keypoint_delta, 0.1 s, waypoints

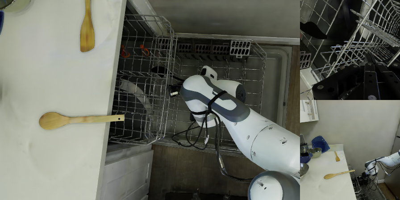R -222 1147 160, -78 60 18, -61 -66 -44, 0. Camera 856, -25 96 9, 97 25 0

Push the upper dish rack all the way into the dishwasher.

R414490510499500500494493497
